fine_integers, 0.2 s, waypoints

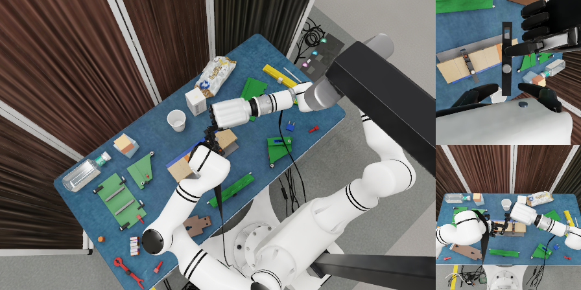R 426 -17 306, 14 48 -87, 21 84 49, 29, tips -10 74 129, -9 126 135, -15 88 81, -33 87 76, -52 92 73. L 386 11 272, 11 -90 -42, 30 44 -85, 24, tips -7 75 137, -6 123 144, 6 89 89, 23 90 84, 42 97 82. Camera 139 207 1201, 26 -21 -94, -64 -77 0
42564,-1664,30587,3630,29413,7740,2864,-954,7444,12905,-850,12584,13505,-1499,8800,8074,-3286,8739,7594,-5191,9224,7273,38622,1136,27207,2867,24365,-15148,2436,-734,7528,13677,-550,12292,14395,560,8898,8882,2345,9032,8420,4191,9707,8172

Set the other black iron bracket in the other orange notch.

42525,-1564,30404,3628,29403,7748,3464,-954,7468,12899,-849,12565,13499,-1499,8800,8074,-3286,8739,7594,-5191,9224,7273,38654,1163,27229,2873,24359,-15131,0,-734,7518,13680,-550,12275,14388,560,8898,8884,2345,9032,8420,4191,9707,8174
